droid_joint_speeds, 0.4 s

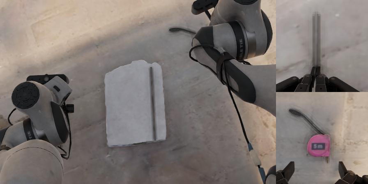R joints -15 31 14 -104 -10 133 -13, 645 -266 104, -1 -1 -100, 27 -96 0, 89. L joints -9 25 12 -133 -14 156 21, 511 275 16, -1 -1 -100, -13 -99 1, 7. Camera 351 31 1180, 16 -3 -99, -17 -99 0

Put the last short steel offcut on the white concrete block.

[0.02, 0.16, -0.02, 0.06, -0.04, 0.09, 0.01, 0.00, -0.12, -0.33, 0.11, -0.04, 0.18, -0.28, -0.18, 1.00]
